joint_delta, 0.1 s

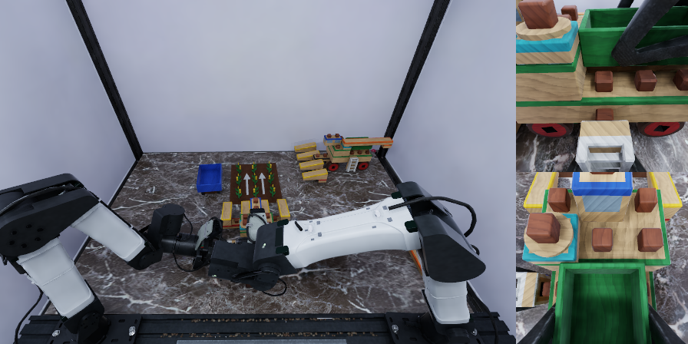R joints 87 118 90 -52 49 75, 171 10 118, 76 5 -64, 6 -100 -1, 52. L joints -41 98 20 48 43 21, 184 95 62, 6 -93 -35, -100 -6 1, 31. Camera -179 3 660, 76 1 -65, 0 -100 -1

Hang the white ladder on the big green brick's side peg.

R500500500500500500459 L500496498502500500469
